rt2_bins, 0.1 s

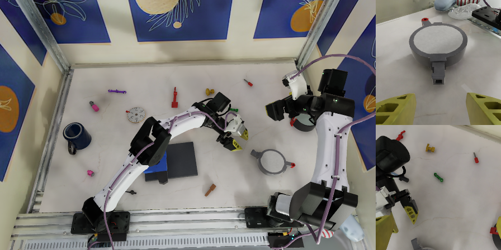R 320 -319 278, 63 36 -68, 49 -87 -1, 93. L 271 -225 67, -52 -76 -39, -82 57 -1, 45. Camera -175 -7 977, 51 0 -86, -3 -100 -1

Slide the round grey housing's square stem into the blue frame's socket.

0 128 128 128 128 128 128 0 127 126 128 128 128 128 133
